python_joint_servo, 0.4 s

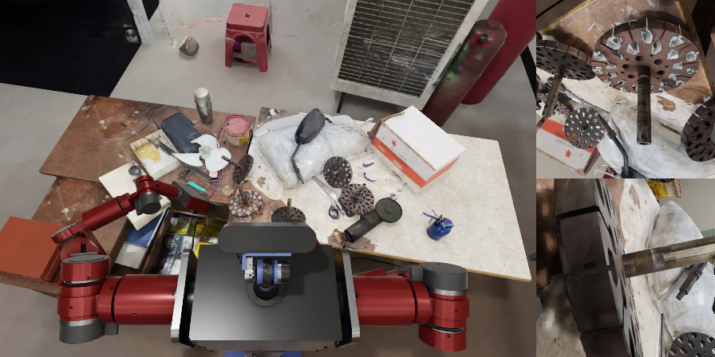R joints 121 -76 -21 84 -53 -70 -138, 347 -106 64, 88 37 -30, 38 -18 91, 72. L joints -119 -56 150 -116 -54 59 158, 403 204 173, 13 -64 -75, 67 62 -42, 77. Camera -141 4 1255, 52 -1 -85, 0 -100 1
right.servo_j([2.118, -1.319, -0.366, 1.475, -0.920, -1.218, -2.406])
right.gripper.move(0.072)
left.servo_j([-2.077, -0.981, 2.611, -2.024, -0.935, 1.038, 2.754])
left.gripper.move(0.077)

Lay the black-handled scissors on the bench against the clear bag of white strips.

right.servo_j([2.098, -1.300, -0.369, 1.516, -0.937, -1.242, -2.425])
right.gripper.move(0.078)
left.gripper.move(0.078)
